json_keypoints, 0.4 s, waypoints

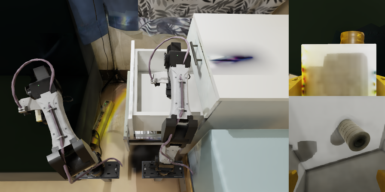R 330 -210 523, 24 -19 -95, 96 -11 26, 93. L 199 356 513, 5 53 -85, 92 31 25, 75. Camera -149 -45 1164, 55 -3 -84, -1 -100 2
{"right": {"points": [300.7, -187.1, 636.8, 275.5, -203.9, 507.7, 383.7, -216.1, 537.5]}, "left": {"points": [192.6, 293.1, 615.2, 242.2, 371.1, 525.3, 155.6, 341.5, 501.6]}}

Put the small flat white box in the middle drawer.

{"right": {"points": [177.6, -177.6, 692.1, 200.4, -148.3, 564.6, 273.5, -221.5, 611.4]}, "left": {"points": [179.2, 187.7, 665.3, 275.5, 230.9, 593.2, 197.9, 253.4, 557.2]}}
